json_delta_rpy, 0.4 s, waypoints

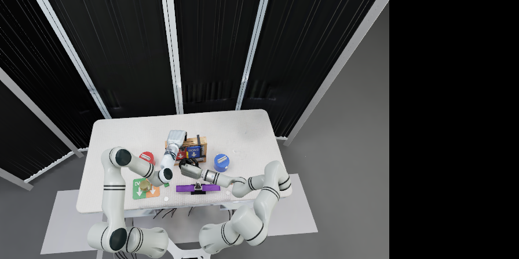R 398 -28 171, 83 5 -56, -6 100 0, 30, tips -17 96 111, -32 121 134, -29 87 77, -41 86 60, -60 81 55. L 463 -17 221, 6 -54 -84, 96 -20 19, 32, tips 17 93 114, 42 119 139, 36 84 80, 49 85 63, 64 81 53. Camera -121 -46 1233, 55 -2 -83, -6 -100 -1

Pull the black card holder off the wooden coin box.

{"right": {"position": {"x": 0.0, "y": 0.2, "z": -0.2}, "grip": 0.27, "thumb": {"thumb_x": -0.1, "thumb_y": -0.3, "thumb_z": 0.4}, "index": {"index_x": 0.0, "index_y": 0.5, "index_z": 0.1}}, "left": {"position": {"x": -2.1, "y": 4.1, "z": -10.3}, "rotation": {"roll": 0.1, "pitch": 0.4, "yaw": 0.1}, "grip": 0.29, "thumb": {"thumb_x": 0.1, "thumb_y": -0.1, "thumb_z": 0.2}, "index": {"index_x": 0.0, "index_y": 0.2, "index_z": 0.1}}}
